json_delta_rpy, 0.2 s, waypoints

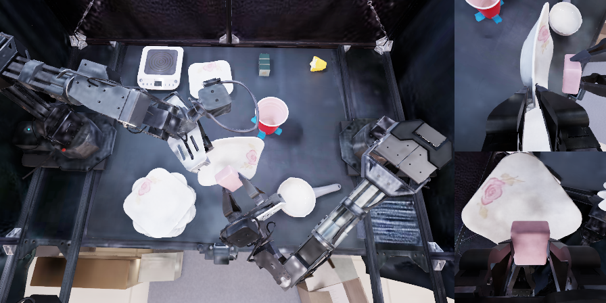R -174 -24 231, 87 49 -10, -48 75 -46, 35. L -108 31 284, 12 -42 -90, -88 -46 10, 7. Camera -314 -22 805, 35 2 -94, 3 -100 -1

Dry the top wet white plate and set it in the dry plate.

{"right": {"position": {"x": -0.1, "y": 4.4, "z": -1.4}, "rotation": {"roll": 0.0, "pitch": -0.1, "yaw": 0.0}, "grip": 0.00}, "left": {"position": {"x": 4.6, "y": -5.7, "z": 3.4}, "rotation": {"roll": -1.4, "pitch": -0.9, "yaw": 0.9}, "grip": 0.00}}
